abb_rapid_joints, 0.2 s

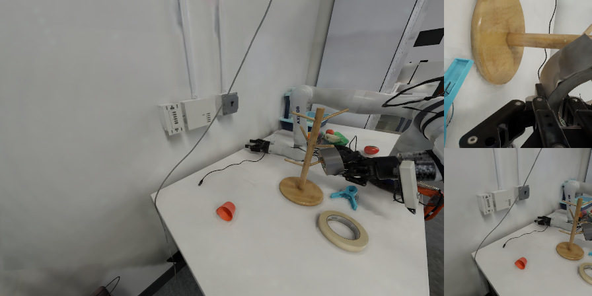R joints -44 32 15 -127 119 132 -74, 605 -187 107, 87 29 -39, 37 14 92, 17. Camera 519 411 454, 71 -54 -45, -63 -77 -6
MoveAbsJ [-44.3,31.8,14.6,-127.1,119.5,131.9,-73.8], vmax, fine, tool0;
g_MoveTo 16.7;

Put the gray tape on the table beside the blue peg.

MoveAbsJ [-46.0,26.9,14.2,-132.1,124.2,131.9,-75.3], vmax, fine, tool0;
g_MoveTo 0.0;
